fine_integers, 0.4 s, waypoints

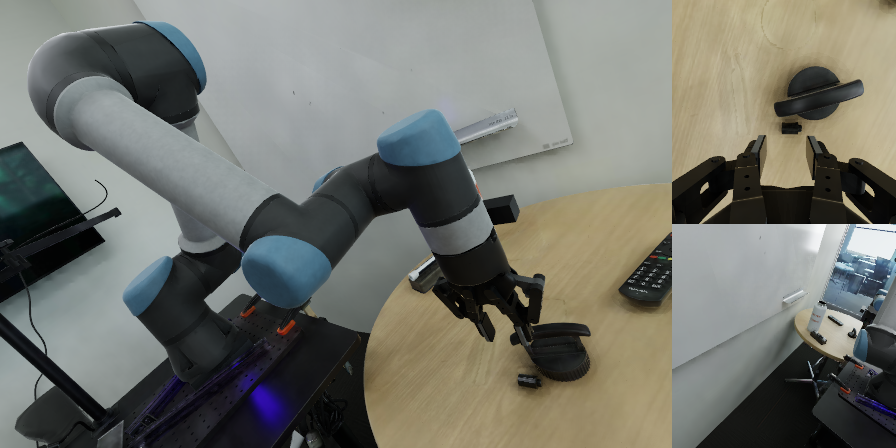R 561 241 101, 1 1 -100, 99 12 1, 36. Camera 771 -50 455, -79 54 -31, 61 63 -48
56079,24114,10087,-20762,-23524,-240,3608

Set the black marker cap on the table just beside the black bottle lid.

56974,23010,5728,-20545,-23703,27,3648
